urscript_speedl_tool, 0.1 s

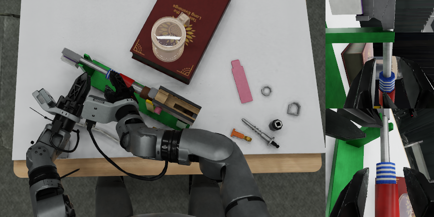R -121 826 216, -41 46 79, 32 -73 60, 40. L -181 843 229, 41 1 91, 0 -100 1, 28. Camera 952, 0 98 18, 100 0 0

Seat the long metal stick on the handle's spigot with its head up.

speedl(in_tool([-0.003, 0.007, 0.012, 0.00, 0.00, 0.00]), a=5) # right
rq_move(127) # right
speedl(in_tool([0.000, 0.000, 0.000, 0.00, 0.00, 0.00]), a=5) # left
rq_move(167) # left
